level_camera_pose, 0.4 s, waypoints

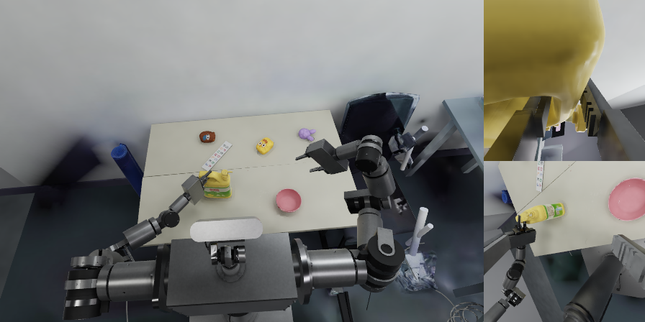R 238 982 601, -57 79 22, 73 61 -30, 78. L -180 1209 691, 62 2 78, -6 -100 8, 19. Camera 1417, -2 85 53, 100 2 0
R559746400443579522573561470078 L455802423562502578494400508019

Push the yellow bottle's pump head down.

R559746400443579523573561471078 L455804422562502578494400508000
